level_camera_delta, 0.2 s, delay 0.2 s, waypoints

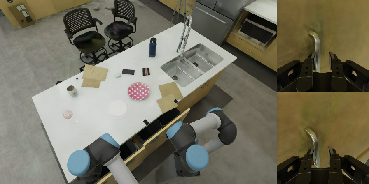R 310 1589 478, -78 52 34, 34 82 -46, 26. L -166 1589 97, -63 55 54, 34 83 -45, 26. Camera 1338, 0 84 55, 100 0 0

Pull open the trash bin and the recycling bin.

R520500471500499500499 L526501467499500499499
